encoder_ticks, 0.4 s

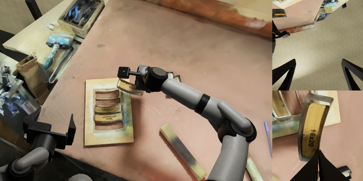R joints -70 27 -60 -99 14 62 -56, 497 -1 96, 14 23 -96, 98 -14 11, 1. L joints 30 69 125 -142 -6 -80 -55, 278 251 326, 93 -2 -36, 12 96 26, 89. Camera 29 18 999, 44 0 -90, 1 -100 1
1252,2352,1364,926,2209,2756,1406,1,2384,2833,3471,427,1979,1143,1419,89

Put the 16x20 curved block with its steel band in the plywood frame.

1241,2270,1334,962,2166,2693,1378,0,2384,2833,3471,427,1979,1143,1419,89
